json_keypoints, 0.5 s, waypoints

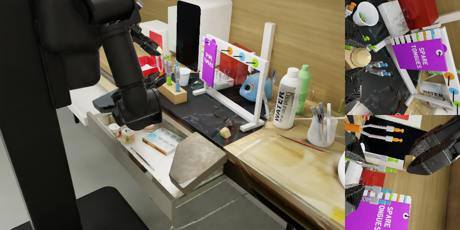R 352 39 137, 96 21 20, 17 -97 19, 42. L 365 80 222, 60 -50 -62, -65 -76 0, 33. Camera -380 -1075 737, 49 70 -52, 81 -58 -1
{"right": {"points": [237.1, 13.5, 113.3, 346.6, 68.7, 131.2, 357.4, 9.0, 142.9]}, "left": {"points": [293.3, 140.1, 297.0, 348.0, 59.5, 222.1, 382.3, 100.1, 222.3]}}

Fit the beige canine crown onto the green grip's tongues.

{"right": {"points": [239.8, 51.7, 124.5, 354.4, 97.7, 135.4, 361.8, 36.4, 140.1]}, "left": {"points": [322.8, 145.5, 306.7, 388.8, 77.6, 232.3, 401.6, 92.9, 232.5]}}
